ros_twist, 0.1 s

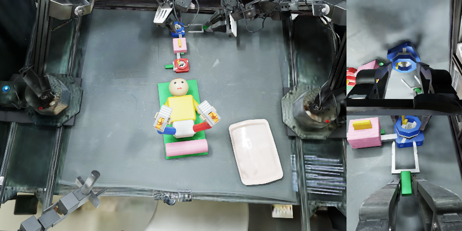R 326 -93 43, -4 85 -53, 100 4 -1, 13. L 330 30 36, -16 -48 -86, 93 -36 2, 43. Camera -292 25 909, 28 0 -96, 5 -100 1

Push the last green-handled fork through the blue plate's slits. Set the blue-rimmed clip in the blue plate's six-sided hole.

right_twist: {linear: {x: -0.001, y: 0.002, z: 0.004}, angular: {x: 0.00, y: 0.00, z: 0.00}}
right_gripper: {position: 0.000}
left_twist: {linear: {x: -0.004, y: -0.001, z: 0.004}, angular: {x: 0.00, y: 0.00, z: 0.00}}
left_gripper: {position: 0.000}
